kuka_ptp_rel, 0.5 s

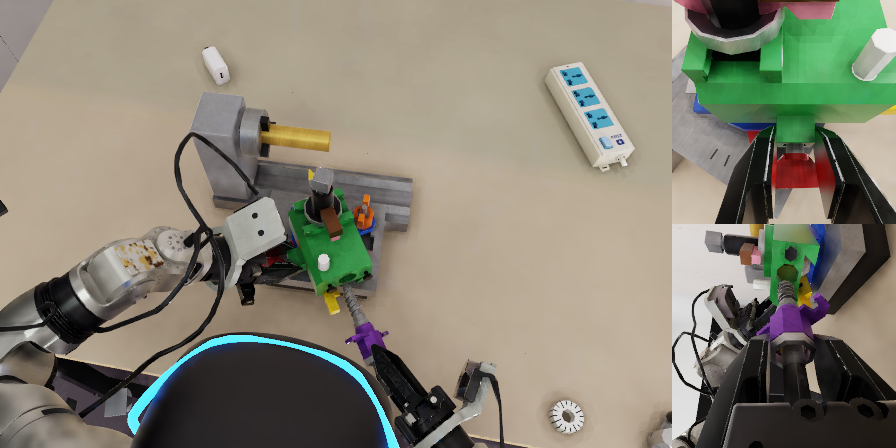R joints 15 -40 15 -26 109 25 16, 205 -40 99, 61 79 0, 6 -4 -100, 28. L joints -37 59 -25 -24 -56 53 -17, 294 92 87, 47 -60 -65, -80 -61 -1, 24. Camera 46 -38 710, 44 13 -89, 28 -96 0

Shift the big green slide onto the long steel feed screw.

R: PTP_REL {A1 -0.07, A2 1.24, A3 -0.93, A4 0.82, A5 -0.78, A6 1.31, A7 -0.09}
R: GRIP(0.0)
L: GRIP(0.4)
